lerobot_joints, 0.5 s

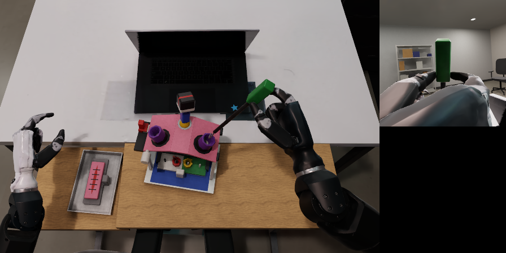R joints -48 -46 35 -34 69 19 -48, 452 -106 399, 27 90 35, 96 -26 -7, 19, tips 10 94 161, 10 138 176, -5 101 117, -19 108 113, -38 117 110. L joints -8 37 -1 -14 8 7 19, 459 332 212, 78 -59 -18, 52 47 71, 38, tips 10 100 159, 11 161 162, 26 112 111, 34 109 111, 57 108 108. Camera 133 -19 880, 47 4 -88, 9 -100 0
{"right_j1.pos": -48.2, "right_j2.pos": -46.4, "right_j3.pos": 35.0, "right_j4.pos": -34.0, "right_j5.pos": 69.1, "right_j6.pos": 18.9, "right_j7.pos": -48.2, "right_grip.pos": 30, "right_thumb_x.pos": 10.2, "right_thumb_y.pos": 93.9, "right_thumb_z.pos": 161.4, "right_index_x.pos": 10.1, "right_index_y.pos": 138.0, "right_index_z.pos": 176.4, "right_middle_x.pos": -4.9, "right_middle_y.pos": 100.6, "right_middle_z.pos": 117.4, "right_ring_x.pos": -19.4, "right_ring_y.pos": 108.5, "right_ring_z.pos": 113.3, "right_little_x.pos": -38.3, "right_little_y.pos": 117.2, "right_little_z.pos": 110.4, "left_j1.pos": -7.7, "left_j2.pos": 36.5, "left_j3.pos": -1.2, "left_j4.pos": -14.5, "left_j5.pos": 8.0, "left_j6.pos": 6.9, "left_j7.pos": 18.9, "left_grip.pos": 59, "left_thumb_x.pos": 10.4, "left_thumb_y.pos": 100.3, "left_thumb_z.pos": 158.6, "left_index_x.pos": 11.1, "left_index_y.pos": 160.8, "left_index_z.pos": 162.2, "left_middle_x.pos": 25.8, "left_middle_y.pos": 112.1, "left_middle_z.pos": 110.9, "left_ring_x.pos": 34.2, "left_ring_y.pos": 109.0, "left_ring_z.pos": 110.9, "left_little_x.pos": 57.4, "left_little_y.pos": 107.9, "left_little_z.pos": 107.6}

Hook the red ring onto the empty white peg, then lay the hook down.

{"right_j1.pos": -50.2, "right_j2.pos": -48.4, "right_j3.pos": 39.8, "right_j4.pos": -33.8, "right_j5.pos": 69.8, "right_j6.pos": 14.2, "right_j7.pos": -50.1, "right_grip.pos": 0, "right_thumb_x.pos": 10.2, "right_thumb_y.pos": 93.7, "right_thumb_z.pos": 161.5, "right_index_x.pos": 10.1, "right_index_y.pos": 138.0, "right_index_z.pos": 176.4, "right_middle_x.pos": -4.9, "right_middle_y.pos": 100.6, "right_middle_z.pos": 117.4, "right_ring_x.pos": -19.4, "right_ring_y.pos": 108.5, "right_ring_z.pos": 113.2, "right_little_x.pos": -38.3, "right_little_y.pos": 117.2, "right_little_z.pos": 110.4, "left_j1.pos": -5.5, "left_j2.pos": 36.0, "left_j3.pos": 2.8, "left_j4.pos": -12.8, "left_j5.pos": -0.9, "left_j6.pos": 6.2, "left_j7.pos": 17.4, "left_grip.pos": 69, "left_thumb_x.pos": 10.4, "left_thumb_y.pos": 100.5, "left_thumb_z.pos": 158.6, "left_index_x.pos": 11.1, "left_index_y.pos": 160.5, "left_index_z.pos": 162.2, "left_middle_x.pos": 25.8, "left_middle_y.pos": 112.1, "left_middle_z.pos": 110.9, "left_ring_x.pos": 34.2, "left_ring_y.pos": 109.0, "left_ring_z.pos": 110.9, "left_little_x.pos": 57.4, "left_little_y.pos": 107.9, "left_little_z.pos": 107.6}
